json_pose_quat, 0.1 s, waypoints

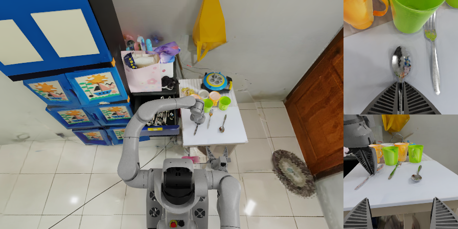R 282 -266 47, 93 -3 -36, -4 -100 -2, 119. L 492 -157 21, 20 -12 -97, -33 -94 5, 7. Camera -199 4 1290, 52 3 -86, 2 -100 -2
{"right": {"position": [0.282, -0.266, 0.047], "rotation": [0.002, 0.824, -0.022, 0.567], "gripper": 0.119}, "left": {"position": [0.492, -0.157, 0.021], "rotation": [0.043, 0.979, -0.166, 0.108], "gripper": 0.007}}

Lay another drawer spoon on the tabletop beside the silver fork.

{"left": {"position": [0.492, -0.157, 0.023], "rotation": [0.043, 0.979, -0.165, 0.108], "gripper": 0.024}}
